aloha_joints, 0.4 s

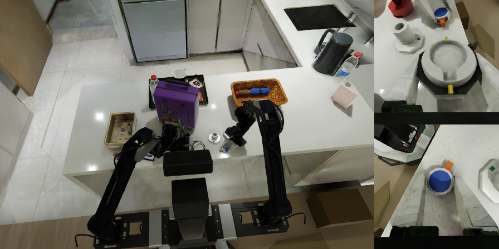R joints 3 145 -97 60 33 -122, 332 -215 25, -32 54 -78, 87 50 -1, 35. L joints -36 145 -66 -43 -48 41, 335 -68 48, -2 -92 -39, -99 9 -14, 68. Camera -155 9 1018, 55 -3 -83, -9 -100 -2
[-0.636, 2.538, -1.157, -0.742, -0.838, 0.718, 0.69, 0.058, 2.523, -1.688, 1.041, 0.568, -2.136, 0.35]

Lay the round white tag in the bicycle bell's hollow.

[-0.636, 2.538, -1.157, -0.742, -0.838, 0.718, 0.27, 0.210, 2.302, -1.630, 0.956, 0.619, -1.906, 0.00]
